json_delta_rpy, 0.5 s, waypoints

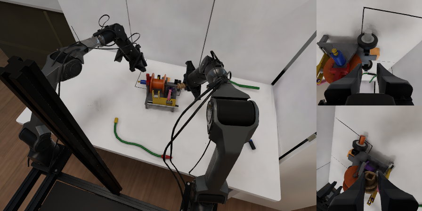R 407 -156 161, 32 33 -89, -77 -44 -45, 24. L 486 72 133, 10 -50 -86, 98 18 1, 28. Camera -159 -195 799, 55 16 -82, 29 -96 0

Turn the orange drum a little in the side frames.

{"right": {"position": {"x": 21.6, "y": -18.6, "z": -34.3}, "rotation": {"roll": 2.9, "pitch": 4.9, "yaw": -15.0}, "grip": 0.00}, "left": {"position": {"x": -4.0, "y": -11.7, "z": -17.7}, "rotation": {"roll": 0.8, "pitch": 0.6, "yaw": -2.6}, "grip": 0.29}}
